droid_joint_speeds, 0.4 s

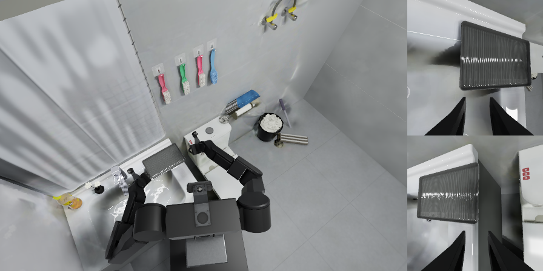R joints -38 13 54 -80 -64 -19 56, 483 38 119, 25 58 -78, 42 -79 -45, 28. L joints -13 -35 -3 117 65 43 -45, 333 327 115, 62 -14 -78, 41 -79 46, 28. Camera -119 -8 1383, 49 -3 -87, -10 -100 -2

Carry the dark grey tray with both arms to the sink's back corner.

done
